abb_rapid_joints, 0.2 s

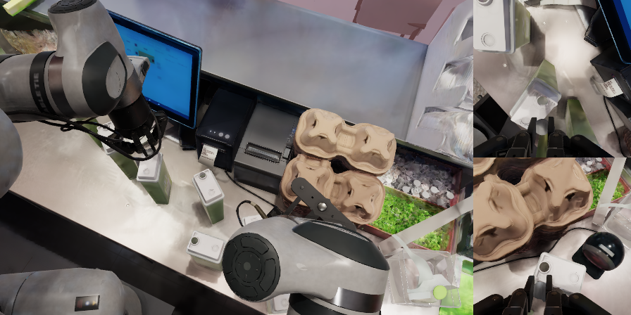R joints 106 -32 -49 -151 -60 114 119, 312 -31 239, 44 -19 -88, -41 -91 0, 18. L joints 29 -25 -16 -151 -16 117 -33, 346 352 238, -10 -16 -98, 83 -56 0, 17. Camera 105 27 906, 41 18 -89, 41 -91 0
T_ROB_R: MoveAbsJ [106.5,-32.3,-49.0,-151.4,-60.1,114.2,119.1], vmax, fine, tool0;
T_ROB_R: g_MoveTo 17.9;
T_ROB_L: MoveAbsJ [28.6,-25.5,-15.8,-151.5,-16.1,117.5,-33.3], vmax, fine, tool0;
T_ROB_L: g_MoveTo 17.3;

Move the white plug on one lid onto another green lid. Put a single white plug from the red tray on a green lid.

T_ROB_R: MoveAbsJ [105.0,-32.1,-51.4,-151.3,-62.3,116.0,117.5], vmax, fine, tool0;
T_ROB_R: g_MoveTo 0.0;
T_ROB_L: MoveAbsJ [29.9,-23.0,-15.7,-150.1,-15.2,118.5,-32.3], vmax, fine, tool0;
T_ROB_L: g_MoveTo 0.0;
